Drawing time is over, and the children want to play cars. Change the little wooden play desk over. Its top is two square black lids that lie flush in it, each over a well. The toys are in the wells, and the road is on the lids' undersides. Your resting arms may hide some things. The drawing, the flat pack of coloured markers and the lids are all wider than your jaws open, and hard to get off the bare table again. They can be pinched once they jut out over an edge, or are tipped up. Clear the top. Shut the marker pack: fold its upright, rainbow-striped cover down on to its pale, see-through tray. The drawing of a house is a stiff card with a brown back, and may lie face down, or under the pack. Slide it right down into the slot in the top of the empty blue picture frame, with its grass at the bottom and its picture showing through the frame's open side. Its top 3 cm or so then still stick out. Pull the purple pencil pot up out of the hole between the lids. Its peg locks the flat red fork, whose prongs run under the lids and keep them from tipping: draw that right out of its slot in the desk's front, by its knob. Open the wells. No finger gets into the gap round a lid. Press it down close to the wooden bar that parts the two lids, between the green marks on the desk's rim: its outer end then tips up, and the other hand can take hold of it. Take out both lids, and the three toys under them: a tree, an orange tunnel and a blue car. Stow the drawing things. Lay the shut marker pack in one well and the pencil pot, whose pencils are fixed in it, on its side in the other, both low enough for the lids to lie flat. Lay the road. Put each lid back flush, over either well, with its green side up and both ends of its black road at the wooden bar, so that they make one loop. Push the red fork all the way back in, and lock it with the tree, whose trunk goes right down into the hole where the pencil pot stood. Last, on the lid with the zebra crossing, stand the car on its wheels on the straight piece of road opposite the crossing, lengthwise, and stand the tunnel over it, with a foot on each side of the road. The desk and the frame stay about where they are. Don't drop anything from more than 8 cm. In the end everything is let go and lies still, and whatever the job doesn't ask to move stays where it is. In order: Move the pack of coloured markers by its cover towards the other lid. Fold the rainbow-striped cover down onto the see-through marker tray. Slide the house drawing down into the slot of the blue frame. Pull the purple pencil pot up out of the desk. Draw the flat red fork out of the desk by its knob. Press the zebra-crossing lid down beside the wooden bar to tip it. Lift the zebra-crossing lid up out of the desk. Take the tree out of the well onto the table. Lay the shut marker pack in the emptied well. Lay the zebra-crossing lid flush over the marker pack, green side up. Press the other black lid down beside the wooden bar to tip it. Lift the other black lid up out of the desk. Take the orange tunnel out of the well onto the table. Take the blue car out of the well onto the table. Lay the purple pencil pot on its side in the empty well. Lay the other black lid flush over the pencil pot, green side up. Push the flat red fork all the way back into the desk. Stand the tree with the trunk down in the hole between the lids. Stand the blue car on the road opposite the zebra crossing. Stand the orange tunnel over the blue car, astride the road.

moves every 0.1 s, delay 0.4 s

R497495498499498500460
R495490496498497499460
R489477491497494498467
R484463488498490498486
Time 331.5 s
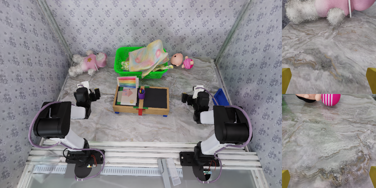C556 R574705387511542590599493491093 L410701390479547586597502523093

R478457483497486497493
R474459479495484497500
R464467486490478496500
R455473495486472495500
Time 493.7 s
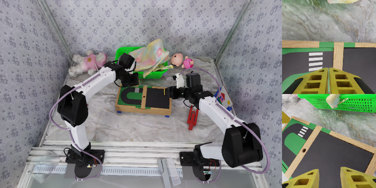C556 R530679375444558559582534545023 L492680386538589525592461499000

R555488522506501494500 L486504484503488521500
R552492518504501496500 L479502495502490516500
R524512504495497508500 L478501501501493512500
R498529493487495519500 L483501502501495509500
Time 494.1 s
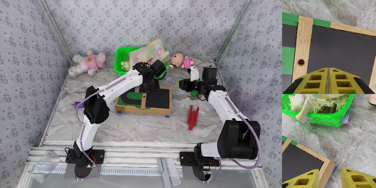C556 R551675386456557569589522539023 L512681374514595527598484508000

R473544480478493531500 L486503502501497508500
R460553469472493538500 L488504502501497507500
R456552462467495543500 L491503502501498506500
R457544460465497545500 L494502502500499504500
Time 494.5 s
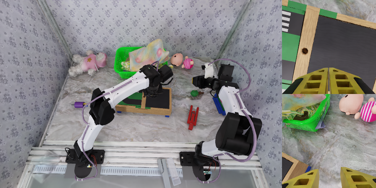C556 R569674390462557573592519533023 L511681371503596529599493514000

R459532460465498545500 L496500501
R461525459465499545500 L498499500
R468515467471499539500
R475507474476500532500
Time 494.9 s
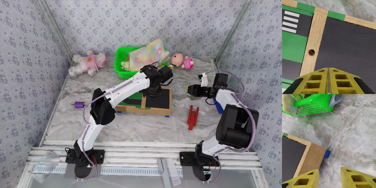C556 R560689380441557557579554528023 L509681371497595530599498517000

R483499487485500523500
R489496494491499516500
R492497498495499511500
R494499499495499509500
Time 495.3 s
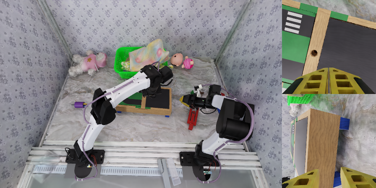C556 R551698369422547541553584505023 L508682371495595530599500517000

R494499499496499508500
R495500498496499507500
R496500498496499506500
R497500499498499504500
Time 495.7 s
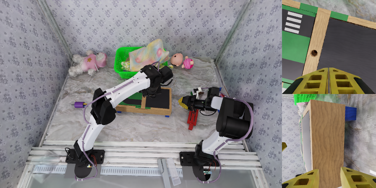C556 R549697367418541539544590499023 L508682371495595530599500517000

hold
hold
hold
hold
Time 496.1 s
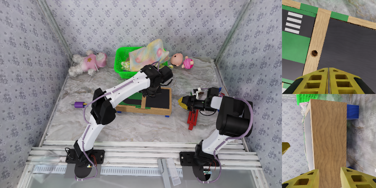C556 R549697367415538537539592497023 L508682371495595530599500517000

hold
L501505500
L500510500
L500518500
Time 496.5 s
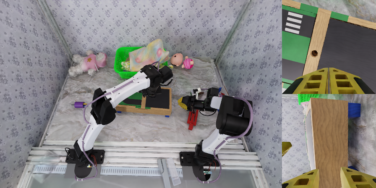C556 R548697367414536537538593496023 L508682371495595530599500517000

L500521501
L502515503502500497500
L504508504503500496500
L505502504504500495500
L505498503504500495500
L504498502503500495500
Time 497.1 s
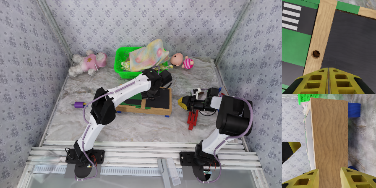C556 R548697367414536537538593496023 L506690371491596527598505517000

L504498502503500496500
L504498502503500496500
L504498502503500496500
L504500502503500496500
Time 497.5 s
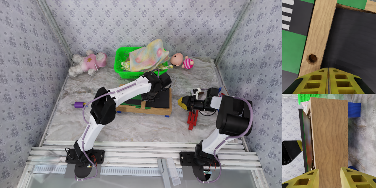C556 R548697367414536537538593496023 L506694371491596527598504517000

L504500502503500496500
L504500502503500497500
L504500502502500497500
L504500502502500497500
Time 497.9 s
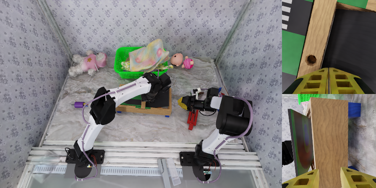C556 R548697367414536537538593496023 L506695371492596527598504517000

L504500502502500497500
L504500502502500497500
L504500502502500497500
L504500502
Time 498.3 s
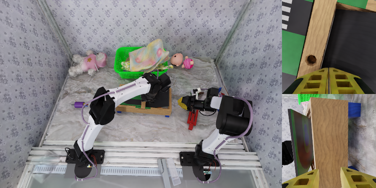C556 R548697367414536537538593496023 L506695371492596528598503517000

L504500502
L503500502
L503500502
R497494500 L503500502
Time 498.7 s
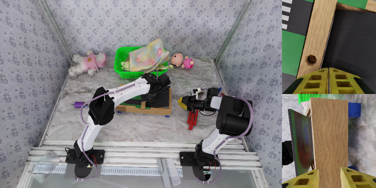C556 R548697367414536537538593496023 L506695371493596529598502518000

R493488500 L503500502
R486475501 L503500501
R482462502 L503500501
R478461505 L503500501
